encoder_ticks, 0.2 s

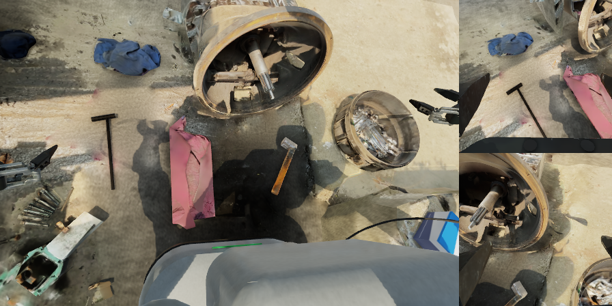R joints -133 28 103 113 64 -35 -33, 419 -456 549, 75 30 -59, 37 -93 0, 101. L joints 134 -50 -110 -122 -51 34 52, 299 444 542, 73 -33 -60, -40 -91 1, 101. Camera 150 196 1028, 22 -23 -95, -6 -97 22
535,2371,3220,3333,2778,1649,1673,101,3577,1476,798,660,1472,2435,2643,101

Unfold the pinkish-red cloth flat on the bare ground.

535,2371,3220,3333,2778,1649,1673,101,3570,1476,812,662,1469,2432,2633,101
